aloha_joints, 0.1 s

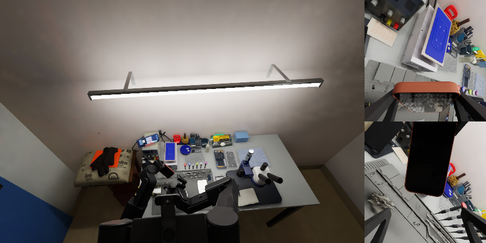R joints -45 22 112 -104 21 -62 71, 369 -10 119, 92 23 -31, 39 -63 68, 98. L joints 20 -7 -27 113 34 61 -68, 456 85 178, 65 -36 -67, 24 -74 63, 70. Camera -124 -50 1196, 70 -4 -72, -7 -100 -2
[0.355, -0.125, -0.471, 1.975, 0.595, 1.072, -1.184, 0.70, -0.788, 0.377, 1.959, -1.812, 0.362, -1.075, 1.243, 0.98]

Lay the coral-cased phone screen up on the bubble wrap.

[0.338, -0.088, -0.480, 1.962, 0.594, 1.090, -1.164, 0.29, -0.767, 0.382, 1.948, -1.790, 0.400, -1.104, 1.245, 1.00]
